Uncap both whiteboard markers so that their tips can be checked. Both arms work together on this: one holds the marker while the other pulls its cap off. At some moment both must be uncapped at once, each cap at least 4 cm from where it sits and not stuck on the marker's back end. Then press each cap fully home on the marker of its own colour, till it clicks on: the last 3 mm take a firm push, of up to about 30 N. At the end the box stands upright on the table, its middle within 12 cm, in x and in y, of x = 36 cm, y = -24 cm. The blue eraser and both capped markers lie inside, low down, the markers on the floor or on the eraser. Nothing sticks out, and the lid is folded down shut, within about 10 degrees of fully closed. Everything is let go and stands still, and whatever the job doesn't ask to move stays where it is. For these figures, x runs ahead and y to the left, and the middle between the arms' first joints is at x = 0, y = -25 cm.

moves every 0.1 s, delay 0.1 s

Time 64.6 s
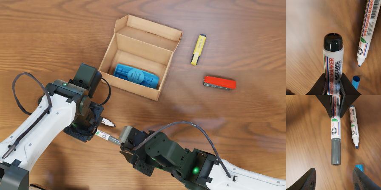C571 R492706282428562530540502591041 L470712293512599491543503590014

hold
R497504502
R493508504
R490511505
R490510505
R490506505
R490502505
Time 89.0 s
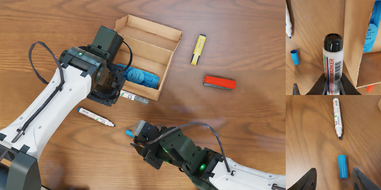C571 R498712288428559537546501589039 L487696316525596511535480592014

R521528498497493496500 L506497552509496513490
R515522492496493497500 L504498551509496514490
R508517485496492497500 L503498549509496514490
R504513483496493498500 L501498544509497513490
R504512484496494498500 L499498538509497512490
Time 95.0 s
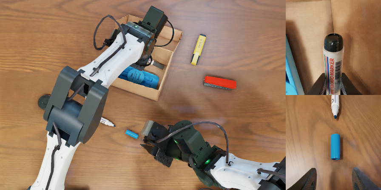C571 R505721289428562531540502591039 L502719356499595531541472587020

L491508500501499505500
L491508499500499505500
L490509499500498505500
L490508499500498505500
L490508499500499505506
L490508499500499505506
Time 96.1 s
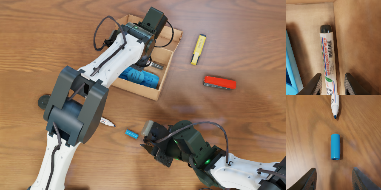C571 R505721289428562531540502591039 L501720356498595531541473587026

L496500501
L498487501
L500476502
L501457503
L503441505505500498500
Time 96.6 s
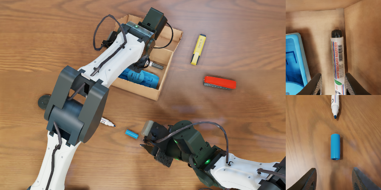C571 R505721289428562531540502591039 L499720353493596527542478588026

L499432495504500497500
L497421489505500496500
L495425482505500494500
L494437477504500493500
L492455471501501494500
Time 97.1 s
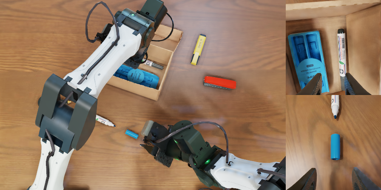C571 R505721289428562531540502591039 L496704349491597524542482589026

L488475462495501495505
L487485459493501495505
L486486456492501494500
L492484469496501494500
L491486469496501493511
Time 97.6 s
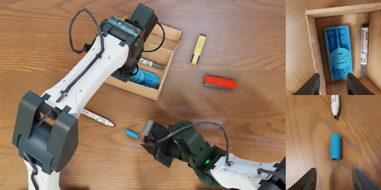C571 R505721289428562531540502591039 L490696333494598517543487589031

L487491466495501493511
L483494460493501492506
L480498466493500491500
L478504471494500490500
L478508476494500490500
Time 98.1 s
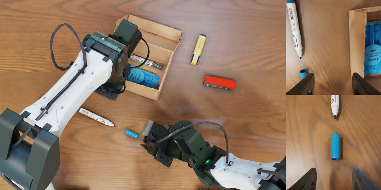C571 R505721289428562531540502591039 L482698319497600506543496590042

L477512480494501491500
L479512486495501490500
L482511489496502491500
L485507491497502491500
L493500494499502492500
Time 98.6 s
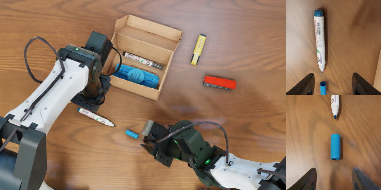C571 R505721289428562531540502591039 L471707312503600495541503591042

L495498496500501493500
L497497498501501493500
L495498497501500494500
L496497498501500494500
L497497498501500495500
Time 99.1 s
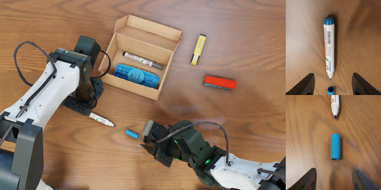C571 R505721289428562531540502591039 L467711309506599491542506590042

L497496500502500495500
L497497499502500495500
L497497499501500495500
L499495500502500495500
L501493501502500495500
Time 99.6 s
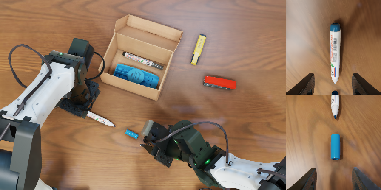C571 R505721289428562531540502591039 L464713308508599489543506590042

L502493501502499496500
L503493501502499496500
L503492501502499496500
L503493501502499496500
L503493501502499496500
L502493501502499497500
L502493501502499497500
L502493501502499497500
L502493501502499497500
L502493501502499497500
L502493501502499497500
L502494501502499497500
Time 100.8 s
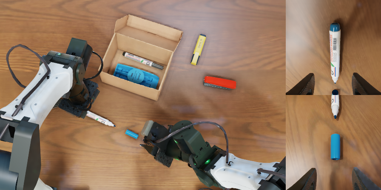C571 R505721289428562531540502591039 L464712308510599490543505590042

L501496500
hold
hold
hold
hold
hold
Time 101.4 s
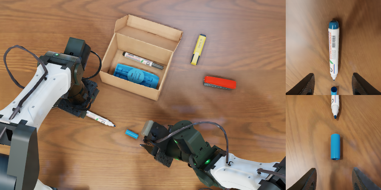C571 R505721289428562531540502591039 L464711309512599491543503590042

hold
hold
hold
R493502504 L502508500
R486505507 L503516499
R480507511499501499500 L505525496
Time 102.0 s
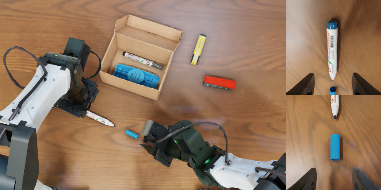C571 R505722289428562530540502592039 L465712309513599493543501590042

R475503515 L505528493
R477498516502503502500 L505526493496500501500
R482501514502503502500 L505525492495500502500
R486503512501503501500 L505523494496499501500
R488504511501503501500 L504522494496499501500
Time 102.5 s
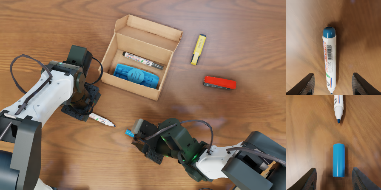C571 R499726291428563529539503592039 L465720309513599495543499590042

R489500510501503502500 L503519493496499502500
R491500508501502502500 L503517494496499502500
R492501507 L503516494496500501500
R493502507 L502517495496499501500
R494502506 L502515494496500502500
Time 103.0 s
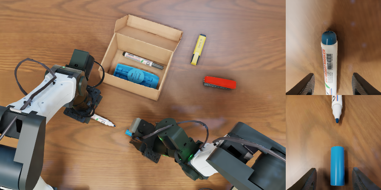C571 R497729292428563530540503592039 L466724309513599495543499590042

R496504504 L502513495496500502500
R497506503 L502512495496500501500
R498506502499502498500 L502511495497499501500
R500506501498502497500 L502510495497500501500
R500506501498502497500 L502509495496500502500
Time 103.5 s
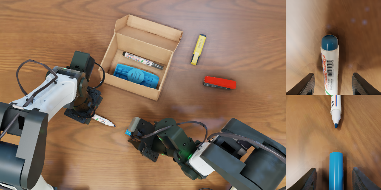C571 R496728293426560531540502592039 L466726308513599494543500590042

R500506501499502497500 L502508496496500501500
R501506501499502497500 L502508496497499501500
R501506501499502497500 L502508496497500501500
R501506501499502497500 L502507496497500501500
R501506501499502497500 L502507496497500501500
R501506501499502497500 L502507496497500501500
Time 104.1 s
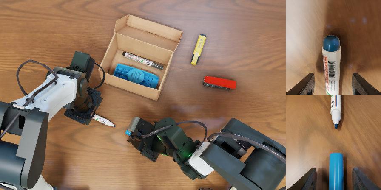C571 R496728293426560531540502592039 L466726308513599494543500590042

R501506501499502497500 L502507496497500501500
R501506501499501497500 L502507496497500501500
R502506501499501497500 L502507497497500501500
R502506501499501497500 L502504498
R502506500499501498500 L501502500
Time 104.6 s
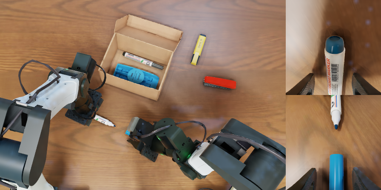C571 R496728293427561531540502592039 L466728307512599492543502590042

R502506501499501498500
R502506500498501497500
R502506500498501497460 L501500501500499501460
R502505501499501498460 L501500501500499501460
R503503501499502498484 L501501501500499501482
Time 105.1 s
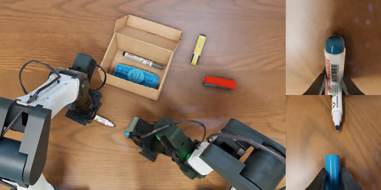C571 R495728293426561530540503592016 L466728307512599491543503590017

R504504501499502497486 L500501501500499501487
R504504501499502497486 L500500501500500501487
R503503502500502498486 L500501501500500501487
R503503502500502498490
R504504501499502497490
R504504501499502497490
R503503502500502498490
R503503502500502498490
R504504501499502497490
R504504501499502497490
R503503501500502498490
R502497502 L501495500
R501493501499502497490 L501490499500499499490
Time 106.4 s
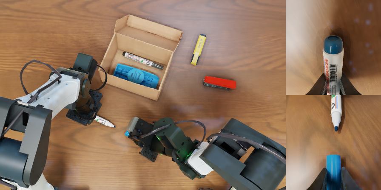C571 R495728293426561530540503592015 L467728307512599491542503591015

R498482502500501498490 L502482499
R495474504 L502474499
R490467507504500503490 L504468503503499498490
R484459511506500506490 L506464508505498497490
R484463511506500506490 L505470509505498497490
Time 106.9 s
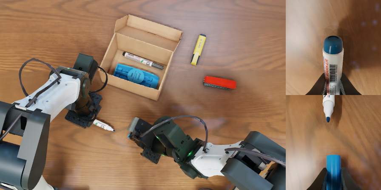C571 R497726291431567527540504592014 L466724303511598486542508590015

R486468510505500506490 L505475507505499497490
R489478509504500505490 L504483506505499497490
R490485508504500505490 L504488507505499497490
R491490507504500504490 L503493507505499497490
R491494507503501504490 L503496505504500497490
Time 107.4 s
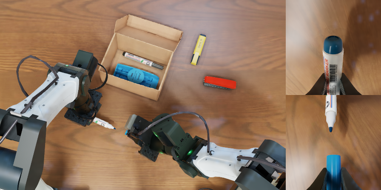C571 R495721292429565528540503592014 L467720304511598487541507591014

R494499505 L502498504503500498490
R495500503 L501499501
R496499503 L501500500
R497499502
R497498502 L500500497
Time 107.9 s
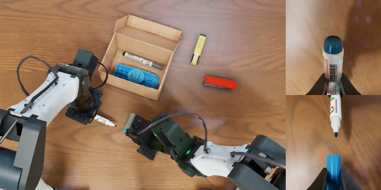C571 R494721293428563529539503592015 L468721305512599490541504591014

R498497501 L500500497
R498497501 L500500497
R498497501 L500500497
R498497501 L500500497
R498497501 L500500497
R498497501 L500500497
R498498501 L500499497
R499498501
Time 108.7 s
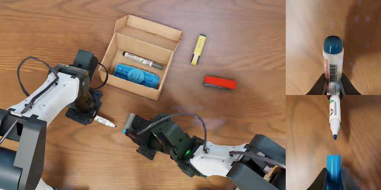C571 R494721293428563529540502592014 L468721305512599490541504591014

hold
L500498501
L500498501
L500498500
R499498501 L500498501
L500498501
L500497501
L500497501
L500498501
L500498501
L500497501
L500497501
L500497501
L500497501
L500497501
L500498501
L500498501
L502498500
L505498499500501500490
L504498499
L503498500
L501498501
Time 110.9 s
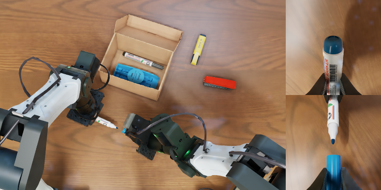C571 R494721293428563530540503592014 L469721304513599489542505591014

L501498502
L501498502
L501498502
L501498502
L501498502
L501498502
L501498502
L501498502
L501498502
L501498502
L501498502
L501498502
L500498503
L500498502
L500498502
L500498502
L500498502
L500498502
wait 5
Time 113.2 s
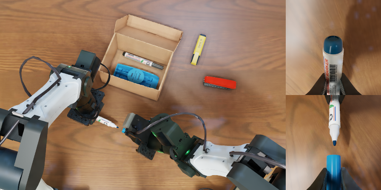C571 R493721293428562530540502592014 L469721305513599489542504591014

hold
L501500499
L503499497
L505499495
L507499494499499500490
L508500492
L509501490
L512501490
L512502490
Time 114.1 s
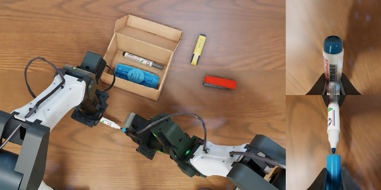C571 R494721294428563531541502591014 L472720304513599490542504591014

L510502490
L510502490498498499490
L510503490498498499490
L510503491498498499490
L508503491498498498490
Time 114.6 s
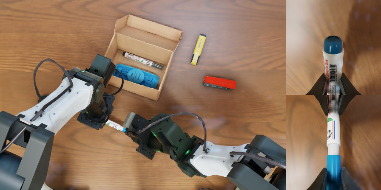C571 R494721294428563531541502591014 L476719302511599490542504591014

L508502491497498497490
L509502491497498496490
L507502492497498496490
L506502492497498496490
L506502492497498496490
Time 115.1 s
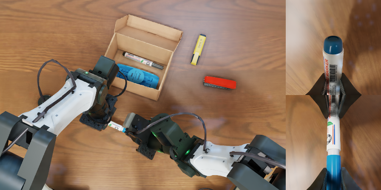C571 R494721294428563531541502591014 L477719301511599490542505591014

L505502492497498496490
L505503492497498497490
L505503492497498497490
L505503492497498497490
L504503493497498497490
L504503493497498497490
L504503493497499497490
L504503493497499497490
L504503493497499497490
L504503493497499497490
L504503493497499497490
L503503494498499497490
L503503494498499497490
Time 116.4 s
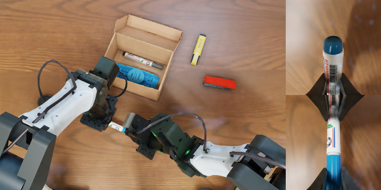C571 R493721294428562530540502591014 L478719301512599489541505591015

L503502495498499498490
L503502496498500498490
L503502496
L503502496
L503502496
L503502496
L503502496
L503501496
L503501497
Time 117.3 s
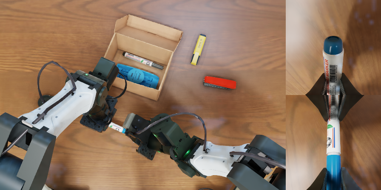C571 R493721293428563530540503592014 L478720300512599489541505591015

L503501497
R498495503502500501490 L507500494497500496490
R495491505502500502490 L512499492496501494490
R492485508504500504490 L519497488494501490490
R488479510505500506490 L526495484492502486490
R484474511506499507490 L532494481491503484490
R482471513506499508490 L536492479490503481490
R480468514507499509490 L540491477489504479490
R479466515508499509490 L541490476488504479490
R478464515508499510490 L542489476488504479490
R476462516508499511490 L544488475488504477490
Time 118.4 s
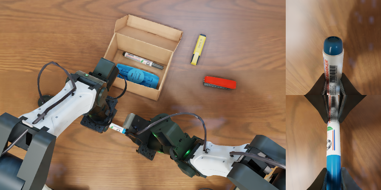C571 R493721293428563529539503592014 L479720299514598488540505591015

R475460517509499511490 L547487474488505476490
R473458517509498512490 L549486472487505475490
R472456518510498513490 L551485470486505473490
R472455518510498513490 L552485470486505473490
R472456518510498513490 L552485470485505473490
R472456518510498513490 L552485470486505473490
R472456518510498513490 L552485470486505473490
R472456518510498513490 L551485470485505473490
R472456518510498513490 L551485470486505473490
R472455518510498513490 L552485470486505473490
R472455518510498513490 L552485470486505473490
R472456518510498513490 L551485470486505473490
R476462515508499511490 L543487475488505478490
R481468513507499509490 L534490480490504482490
R487477509505500506490 L522493488494503489490
R494487506503500503490 L510497496498501495490
R497491504502501501490 L504499499499501498490
R501496502501501500490 L498500502501500501490
R501496502501501500514 L498500502
R501497501 L497500501
R503496500500501500520 L496500502
R505498499500501499510 L491500505502501505490
R514496496499501499508 L485497508503501506490
R524496492 L481493512504501507490
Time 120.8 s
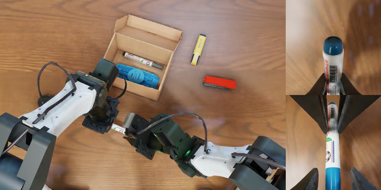C571 R493719293427561530539502592035 L481720298519597486540505592014

R536494493499499498495 L484482519507500506490
R544495496498497497494 L488471528512499505490
R535498497499496497500 L492472531513500504490
R534498500500494498484 L493469531514499505490
R536500503499493497484 L494468531514497505490
